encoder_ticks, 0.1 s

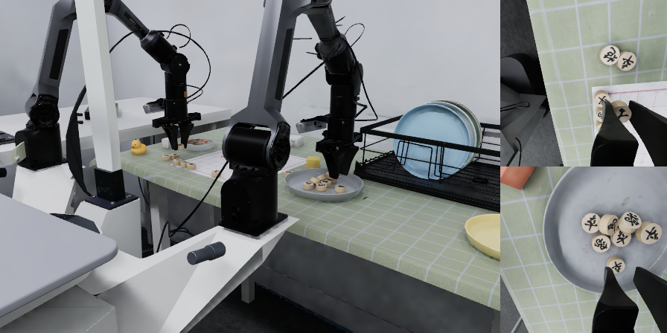R joints 1 112 -63 1 44 -78, 342 -297 53, 0 0 -100, 97 -24 0, 32. L joints -21 110 -62 -1 46 -102, 307 164 55, 1 -1 -100, 97 -24 1, 23. Camera -567 -676 372, 79 54 -30, 57 -82 0
2060,3320,1333,2063,2543,1166,32,1805,3295,1342,2040,2568,883,23

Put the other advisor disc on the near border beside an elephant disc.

2072,3301,1347,2058,2547,1244,31,1744,3309,1308,2046,2596,827,16
